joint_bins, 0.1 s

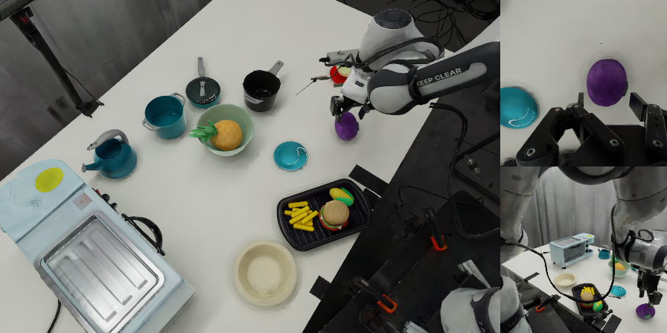R joints -58 39 37 -118 -40 144 -143, 539 -200 85, 0 0 -100, -51 -86 0, 65. Camera 287 389 890, 35 -29 -89, -64 -77 0

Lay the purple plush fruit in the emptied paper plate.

129 131 127 130 126 128 130 254
